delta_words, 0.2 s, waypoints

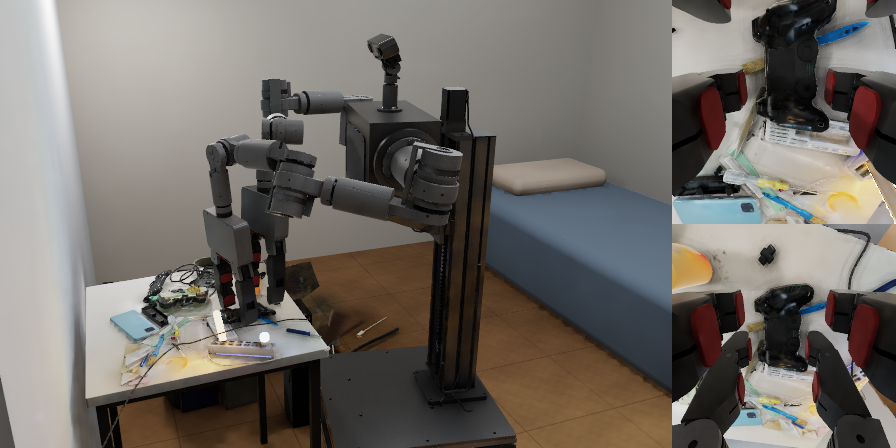R -205 791 1624, -5 100 -8, 60 -3 -80, 106. L -271 832 1584, 6 100 6, 56 1 -83, 106. Base. Camera 861, 0 34 94, 100 0 0

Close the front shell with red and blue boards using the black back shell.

R right 0 tipaway 0 close 1 L left 1 down 1 tipaway 0 open 1 B500500500
